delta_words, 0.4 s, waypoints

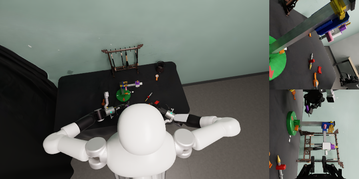R 121 1122 397, -84 -1 54, 0 -100 0, 18. L -84 1150 412, 82 34 46, 50 -82 -27, 9. Camera 1267, -2 90 43, 100 2 0

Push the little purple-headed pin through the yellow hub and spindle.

R right 0 tipaway 0 L right 88 up 19 away 5 tipnear 8 ccw 12 tipright 22 close 9
